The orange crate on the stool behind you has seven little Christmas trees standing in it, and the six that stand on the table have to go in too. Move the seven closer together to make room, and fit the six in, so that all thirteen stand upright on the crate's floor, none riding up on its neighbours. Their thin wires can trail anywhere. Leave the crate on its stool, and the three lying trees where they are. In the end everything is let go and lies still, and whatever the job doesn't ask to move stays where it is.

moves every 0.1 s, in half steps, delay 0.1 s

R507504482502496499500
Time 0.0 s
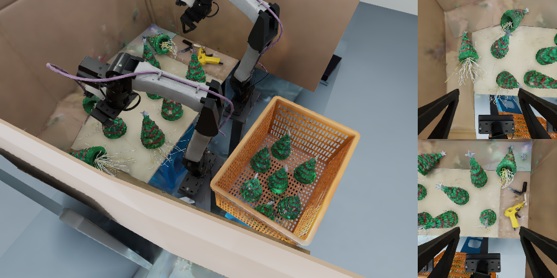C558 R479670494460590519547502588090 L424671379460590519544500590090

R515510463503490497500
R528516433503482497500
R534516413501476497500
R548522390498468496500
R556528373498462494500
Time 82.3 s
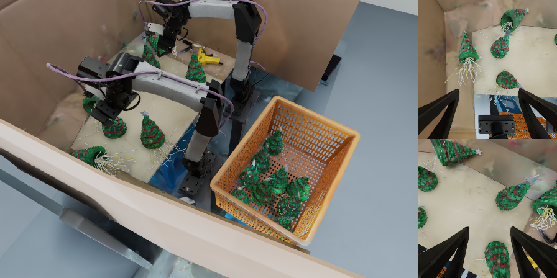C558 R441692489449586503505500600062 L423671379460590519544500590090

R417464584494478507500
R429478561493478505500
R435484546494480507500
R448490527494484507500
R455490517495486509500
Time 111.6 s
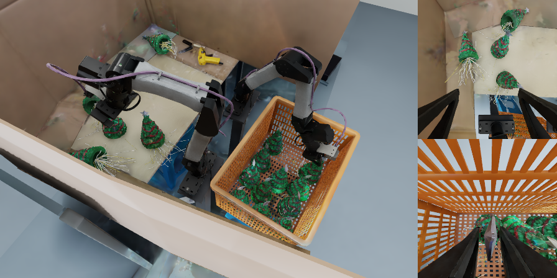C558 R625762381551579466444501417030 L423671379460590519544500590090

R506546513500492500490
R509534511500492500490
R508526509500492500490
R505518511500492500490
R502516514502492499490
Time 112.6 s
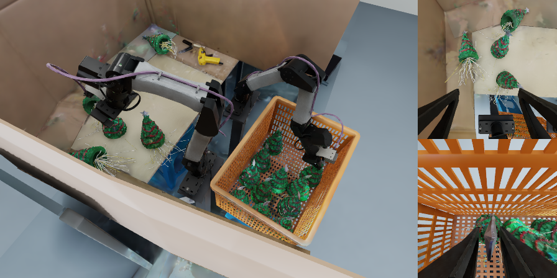C558 R627767381553578466445501416030 L423671379460590519544500590090

R496514515503496503490
R495508509
R494506507
R494506507
R494506507
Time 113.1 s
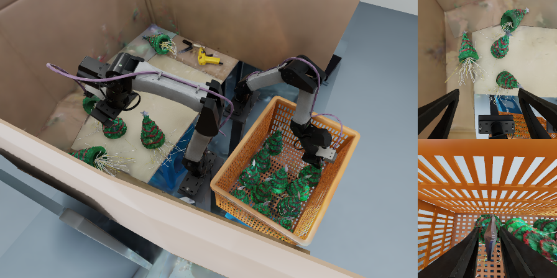C558 R627768382553578467446501416030 L423671379460590519544500590090

R494506507
R496506506
R496506506
R496506506
R496504506
R496504506
R497504503
R497504503
R497504503
R497504503
R497504503
R497504503
R497504503
R497504503503498501533
R497504503501498502533
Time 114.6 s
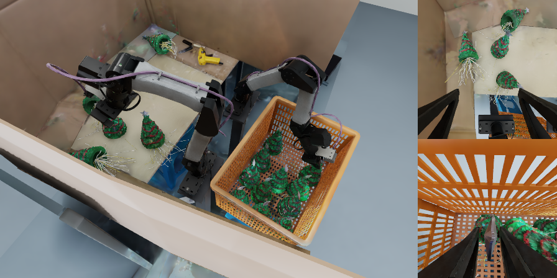C558 R627768382553578467447501415034 L423671379460590519544500590090

R497504503501500502528
R497500497
R497500493
R497500493
R497500493
R490484498501502502500
R485468500502502506500
R482440503503504507500
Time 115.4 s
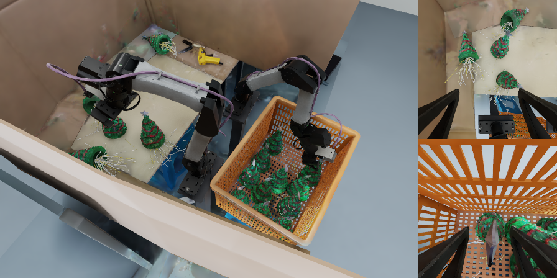C558 R625769385551581471448503415062 L423671379460590519544500590090

R487408499502504504500
R480382494498506501500
R467376495499510503500
R437392501502516506500
R414408502503522507500
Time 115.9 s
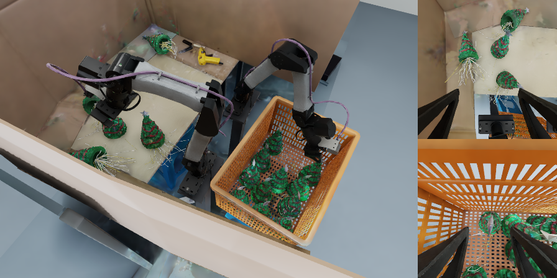C558 R623748385551580469446502416062 L423671379460590519544500590090

R379422513507530510500
R357428523510534513500
R345432530510538513500
R340436532509542511500
R335450541512544512500
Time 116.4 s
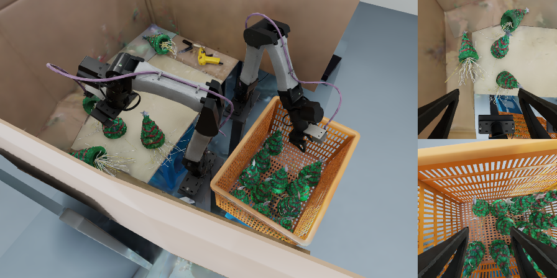C558 R598732388541583462430502428062 L423671379460590519544500590090

R332460549514546513500
R334462554516548513500
R334462561518552512500
R340462567520554511500
R342462573520558511500
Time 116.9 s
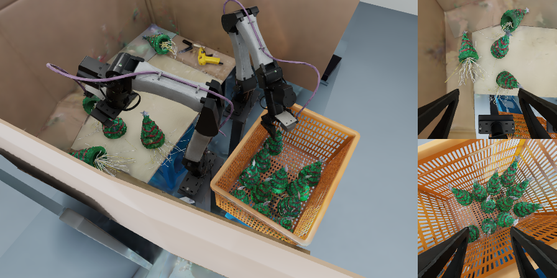C558 R566720394525585453411502455062 L423671379460590519544500590090

R349460578521562508500
R356448575518566507500
R364432570515572504500
R373426568512574502500
R384432574511576500500
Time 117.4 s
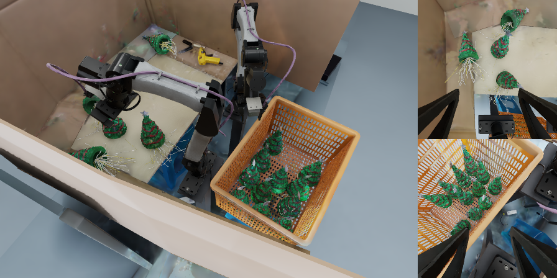C558 R536709405500588453400502503062 L423671379460590519544500590090

R396436578511576500500
R413442586508572499500
R421448589506572499500
R431456593504574498500
R442458593503572501500
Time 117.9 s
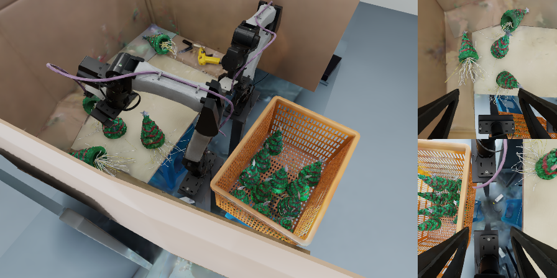C558 R515699419477590464418502557062 L423671379460590519544500590090

R449458589501572502500
R453456588501570502500
R455456587499572503500
R455458587501570502500
R455460587501570502500 L500506511501494508495
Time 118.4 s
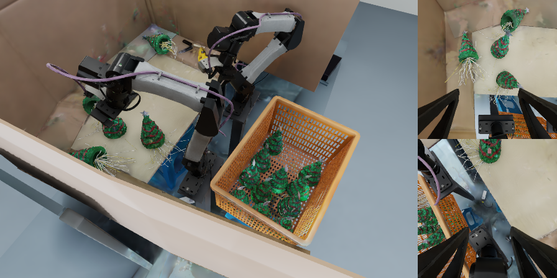C558 R503692438461591483461501592062 L423671379460590519544500590090

R454458590501570502500 L501510522502490514495
R451454599501570502500 L514522538507486521491
R450452607501572502500 L519524549511484526494
R453452612501566502500 L528532560515484529491
R454452611502560504500 L530536565515482530494
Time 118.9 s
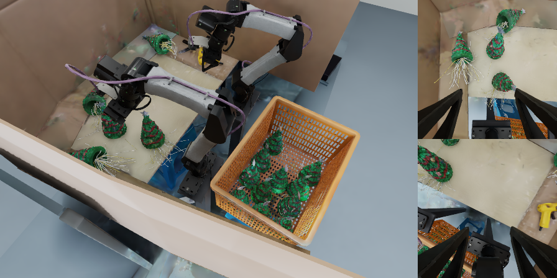C558 R492686459462592504514501599062 L430678387454586521543501590077

R459454603502552506500 L529538562515486529491
R465456589503542507500 L525536552513488525494
R473462568504532509500 L517528539511492519492
R481464556504526509500 L515524530506496515494
R488468533506516508500 L503508516505494511500
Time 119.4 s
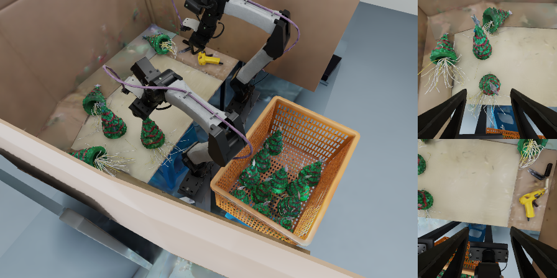C558 R485683476467594513541502591062 L441689399447581526546501589063

R494474520506508508500 L494498507504492509500
R498478510505504507500 L487492499503492507500
R499478507505504507500 L488494497503494507500
R499478507505504507500 L490496498502494506500
R499478507505504507500 L493496499502496506500
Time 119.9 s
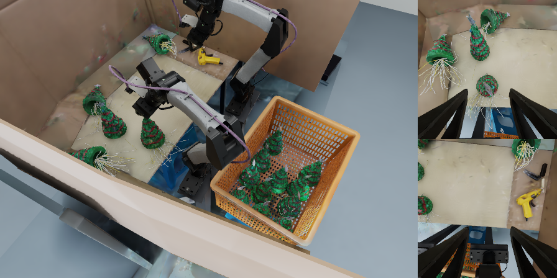C558 R484681478467593514543502590062 L441689400445579527545501589063

R501482506505504507500 L493498499
R502490504 L495500498
R503494503
R501496502
hold
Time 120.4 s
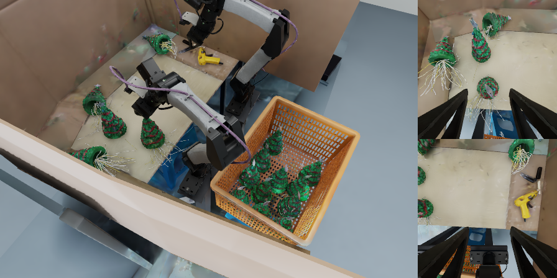C558 R485679478465592517545501589062 L440689400443578527544501590063

hold
hold
L498518505503500501500
L493536509506500504500
L493564509506500504500
L492578512507500506500
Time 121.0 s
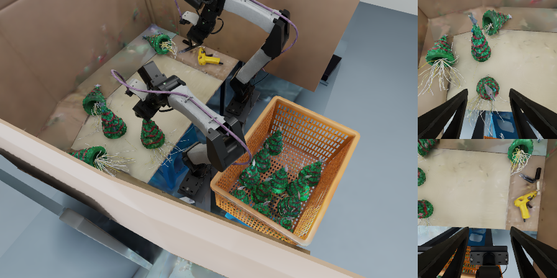C558 R484679479465592517545501589062 L440695400443578527544501590063

L494572511504500505500
L495560509
L495536509503500503500
L498524505503500501500
L498508505501500502489
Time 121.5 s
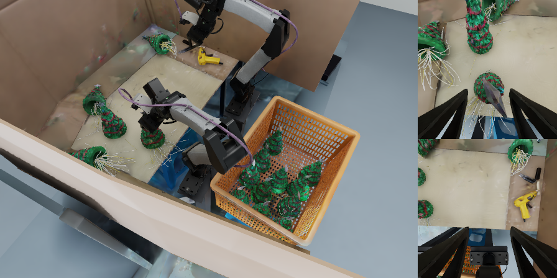C558 R484679479464592517545501589062 L441710399443578526543502590063

L498504505501500502489
L499502503500502500494
hold
hold
L502502504
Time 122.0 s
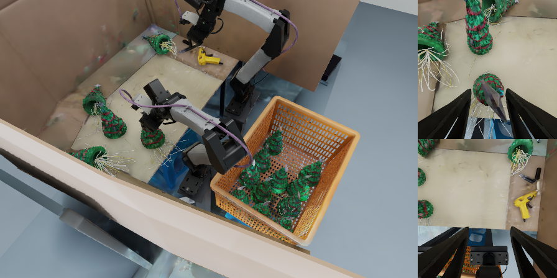C558 R484679479464592517545501589062 L440710399443578526543501590052

L502502504499502498460
L501502502499502498460
L501502502499500498467
L503502501499502498467
L503502501499502498467
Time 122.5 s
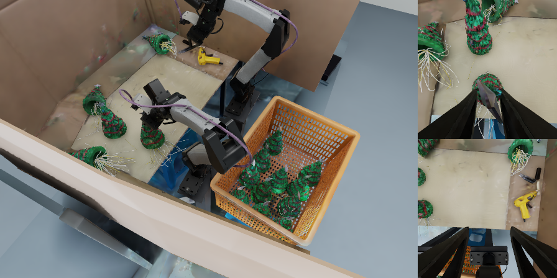C558 R484679479464592517545501589062 L440710399443578526543501590034

L507492495497500497490
L511482491493502494490
L512452488492500492490
L510422489493500494490
L503396497
L494384502504500505490
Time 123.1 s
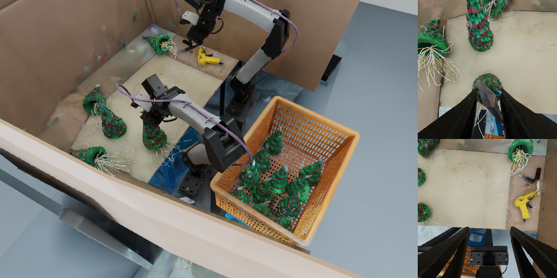C558 R484679479464592517545501589062 L442702398447581523543503590034

L492406506508500508490
L492428508508500508490
L495456504505500507490
L495468504505500507490
L494470502505500507490
